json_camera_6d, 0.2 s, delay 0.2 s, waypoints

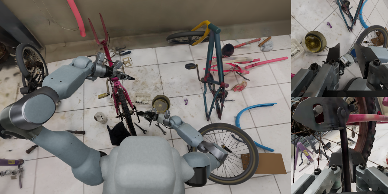R -61 122 1189, -97 -22 8, 21 -67 71, 10. L -80 -113 937, 76 13 64, 57 34 -75, 22. Camera 1463, 0 -34 -94
{"right": {"position": [-0.061, 0.122, 1.189], "rotation": [0.108, -0.706, -0.700, 0.210, -0.672, 0.710], "gripper": 0.010}, "left": {"position": [-0.080, -0.113, 0.937], "rotation": [0.315, -0.930, -0.189, 0.570, 0.345, -0.746], "gripper": 0.022}}

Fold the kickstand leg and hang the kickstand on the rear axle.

{"right": {"position": [-0.067, 0.127, 1.189], "rotation": [0.114, -0.702, -0.703, 0.229, -0.670, 0.706], "gripper": 0.000}, "left": {"position": [-0.079, -0.113, 0.937], "rotation": [0.314, -0.929, -0.197, 0.569, 0.350, -0.744], "gripper": 0.022}}
